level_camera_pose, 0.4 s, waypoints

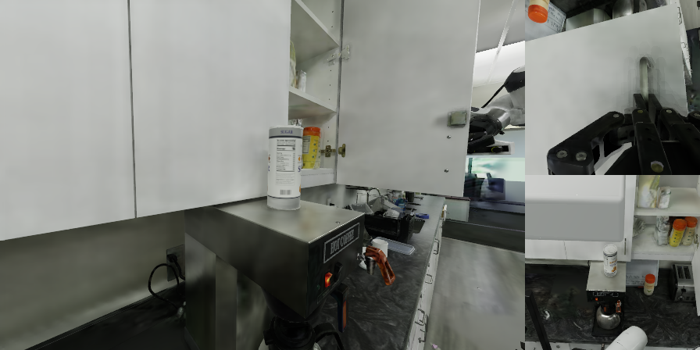R 600 -33 602, -81 54 -23, 27 0 -96, 9. Camera 551, 0 7 100, 100 -1 0
R650492400419554477527500404009

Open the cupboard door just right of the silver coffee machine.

R652492402421557479525500403040
